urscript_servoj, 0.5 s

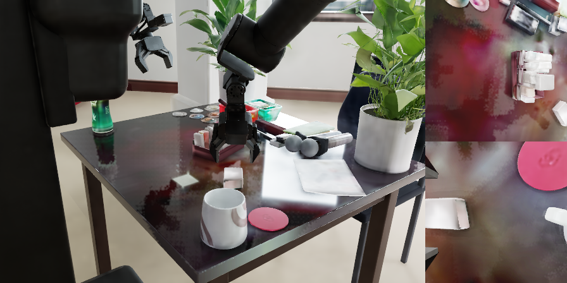R joints -106 -54 151 -133 84 -26 31, 233 -208 86, 14 17 -98, -78 62 -1, 77. L joints 42 76 30 -143 26 50 -50, 288 272 213, 11 -41 -90, -96 -28 1, 106. Camera -310 -865 475, 54 75 -37, 81 -59 0
servoj([-1.8528, -0.9364, 2.6368, -2.3248, 1.4665, -0.4585, 0.5395]) # right
rq_move(71) # right
servoj([0.7388, 1.3337, 0.5193, -2.4899, 0.4596, 0.8741, -0.8659]) # left
rq_move(1) # left

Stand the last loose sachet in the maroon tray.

servoj([-1.6550, -0.8474, 2.6213, -2.1645, 1.5464, -0.3385, 0.5173]) # right
rq_move(94) # right
rq_move(0) # left
